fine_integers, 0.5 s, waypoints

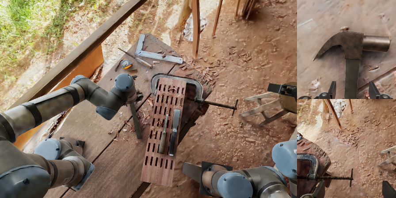R 376 -460 413, 45 0 -89, -1 -100 -1, 87. L 317 114 60, 0 0 -100, 45 -89 -1, 54. Camera 80 -26 1013, 28 5 -96, 18 -98 0
37571,-46017,41321,-30528,247,-7326,8695,31713,11429,6040,-30500,-7312,59,5388

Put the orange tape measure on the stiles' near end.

37572,-46018,41325,-30528,246,-7328,8760,48086,15210,7657,-28712,-12708,-16,5417
